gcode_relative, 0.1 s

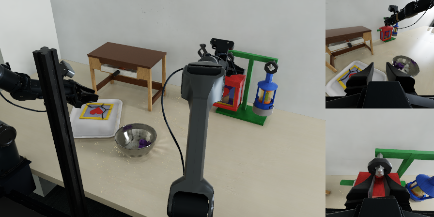R 619 -190 195, 90 -3 -43, -4 -100 0, 22. L 265 161 172, 75 -54 -38, -58 -81 -1, 32. Camera -442 -448 706, 75 37 -54, 44 -90 0

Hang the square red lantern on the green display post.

T1 G91 G1 X0.0 Y0.0 Z0.0 A-0.1 B0.0 C0.0 S0.0
T2 G91 G1 X0.0 Y0.0 Z0.0 A0.0 B0.0 C0.0 S34.1
